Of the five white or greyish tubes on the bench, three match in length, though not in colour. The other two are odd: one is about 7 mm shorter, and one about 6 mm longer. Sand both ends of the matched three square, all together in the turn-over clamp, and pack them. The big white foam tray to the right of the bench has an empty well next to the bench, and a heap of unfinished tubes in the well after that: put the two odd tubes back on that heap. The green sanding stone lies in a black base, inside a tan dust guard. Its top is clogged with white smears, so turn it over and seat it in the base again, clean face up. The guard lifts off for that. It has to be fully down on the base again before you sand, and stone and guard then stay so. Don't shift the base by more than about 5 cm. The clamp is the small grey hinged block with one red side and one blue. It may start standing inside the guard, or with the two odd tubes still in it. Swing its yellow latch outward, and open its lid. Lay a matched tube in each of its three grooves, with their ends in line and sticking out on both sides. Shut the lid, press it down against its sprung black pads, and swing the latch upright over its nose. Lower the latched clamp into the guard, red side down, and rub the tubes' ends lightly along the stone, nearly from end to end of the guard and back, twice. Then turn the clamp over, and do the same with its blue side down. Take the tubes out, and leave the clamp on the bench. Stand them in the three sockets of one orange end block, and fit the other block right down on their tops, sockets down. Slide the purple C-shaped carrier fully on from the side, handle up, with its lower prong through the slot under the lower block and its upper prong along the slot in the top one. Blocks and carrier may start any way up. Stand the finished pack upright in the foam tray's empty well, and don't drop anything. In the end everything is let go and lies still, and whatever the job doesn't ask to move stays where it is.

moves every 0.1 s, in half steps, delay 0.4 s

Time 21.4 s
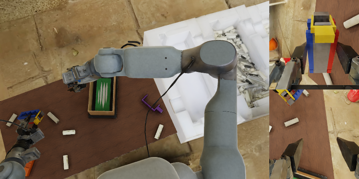C573 R430758335435576502468470590056e566677325 L388787305495562579529576442044e384700165

R507506498e492476498 L483498507486526527490
R506506500 L483498507486524525490
R507506498 L485498508484524525490
R505506497 L484498510486526525490
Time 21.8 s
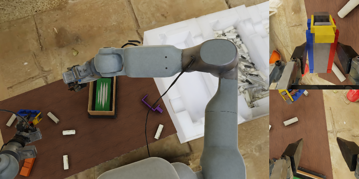C573 R431758335435576502468470590056e566675325 L387788306498569572506572431044e379692172

R504506499 L484498512486528525490
R506506500e494480498 L484500510487528523490
R506506500e492476498 L486498511487532521490
R504504501 L489500509487532521490
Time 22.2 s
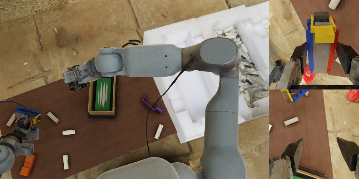C573 R431758335435576502468470590056e566671325 L384788307498577563476561425044e375683182

R503504497 L486498512488532519490
R503504497 L490500514489532517490
R504504499 L487500515490532520490
R504504501 L490500514490532520490
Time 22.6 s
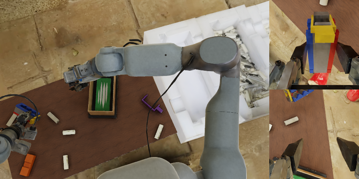C573 R432757335435576502468470590056e565669324 L383788308499583556450548428044e372674193

R504504499e494484498 L490498514489534517490
R504504499e494482498 L490500512489534517490
R504504501 L487500515489532517490
R502504499 L492502514489532516490
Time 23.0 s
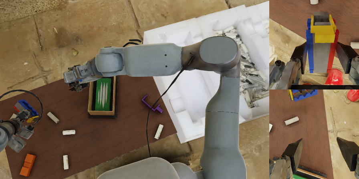C573 R432757335435576502468470590056e565668324 L382788310500588548428534439044e372666203

R502504499 L489510522489534516490e509484559
R503504497 L489516528489534516490
R503504497 L489530536492534514490
R501504498 L490540541492534514490
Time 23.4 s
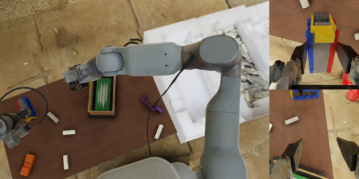C573 R432757335435576502468470590056e565666324 L381789312501592540412519457044e374660215

L487550542490534512490
Re494488498 L489548543491530510490
Re492486498 L488534534494520507490
R501502502 L491532522497512503490
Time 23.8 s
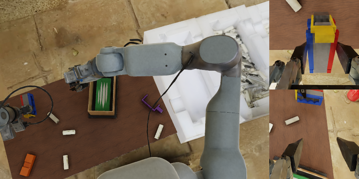C573 R432757335435576502468470590056e565666324 L379795318500595532402507480044e377659230

L493532515499506504490
L497530510499504502490
L499524510500504500490
L497518511
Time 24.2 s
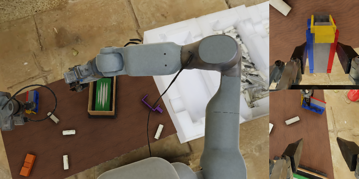C573 R432757335435576502468470590056e564664324 L378803324501596527400502497044e381662243

L498514512501504502490
L501510511
L502510509
L500510508500502500490
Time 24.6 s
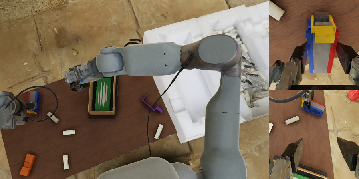C573 R432757335435576502468471590056e564664324 L378809324500597526400501499044e382665248

L500510508
L499508510
L500504508
L502500507
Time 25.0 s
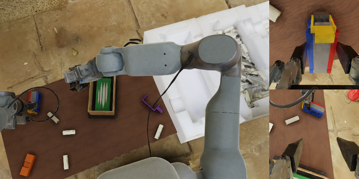C573 R432757335435576502468470590056e564664324 L378811325500597526400500501044e383667250

L502498507
L502498507
L502498507
L502498507
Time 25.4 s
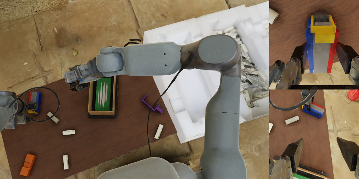C573 R432757335435576502468470590056e564664324 L377812325500597525400500501044e383668251

L502498507
L501498504
hold
L499500502500502500516
L499500502500502500516
L500500500500500500513
hold
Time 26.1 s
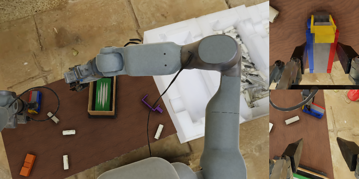C573 R432757335435576502468470590056e564664324 L378812326500597526400500501044e383668251

hold
hold
hold
hold
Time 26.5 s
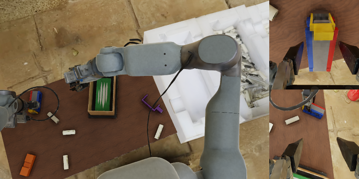C573 R432757335435576502468470590056e564664324 L378812327500596526400500502058e383667250

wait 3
R506500516 L500472492
R509500532 L500442485
R511500541 L500430485
R513500541 L521436494502500501500
R513500539 L540442499504500499500
R512500537 L549446504
R511500534 L557464507506502500500
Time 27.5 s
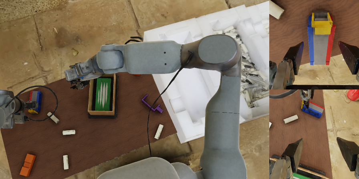C573 R433757339435576501468471590056e564664324 L378803324500596526400500502058e382662246

R511500533 L570480511508502500500
R512502531e508514502 L577490507507502498500
R510502528e508516502 L574494510507502498500
R507500525 L576496512507502498500
